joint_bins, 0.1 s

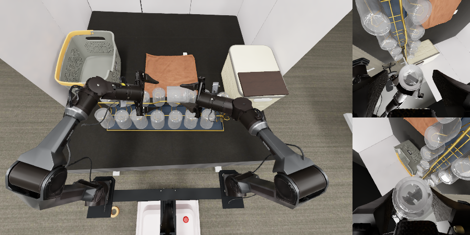R joints 17 81 -54 84 41 19, 335 -71 309, 49 81 -33, -58 2 -81, 65. L joints -17 90 -77 -51 55 -76, 333 42 312, 26 -76 -59, 91 -1 42, 92. Camera 0 0 850, 40 -6 -92, -5 -100 4

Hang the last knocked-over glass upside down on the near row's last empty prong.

117 126 127 118 138 119 139 128 119 133 131 126 136 235
